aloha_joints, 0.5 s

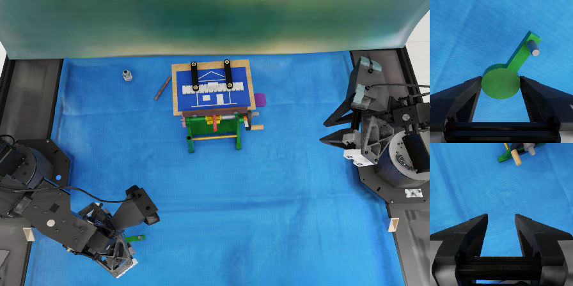R joints 8 -46 49 -18 56 34, 20 -231 226, 20 54 -82, 94 -35 0, 31. L joints -33 0 37 -1 53 -68, -163 223 58, 1 2 -100, -81 -59 -2, 43. Camera -207 3 771, 36 -1 -93, -3 -100 0
[-0.569, 0.005, 0.651, -0.013, 0.923, -1.194, 0.65, 0.140, -0.802, 0.858, -0.311, 0.978, 0.593, 0.47]

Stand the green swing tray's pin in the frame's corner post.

[-0.573, -0.007, 0.645, -0.006, 0.921, -1.204, 0.47, 0.140, -0.802, 0.858, -0.311, 0.978, 0.593, 0.48]
